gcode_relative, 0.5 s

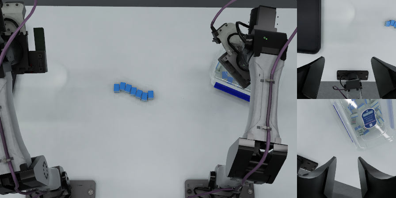R 281 -287 196, 22 6 -97, 64 -76 10, 40. L 273 275 307, 48 0 -88, 2 -100 1, 87. Camera -121 -24 1200, 32 0 -95, -1 -100 0

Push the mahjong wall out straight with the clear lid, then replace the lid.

T1 G91 G1 X1.6 Y-4.1 Z-41.4 A-3.8 B6.3 C14.3 S24.3
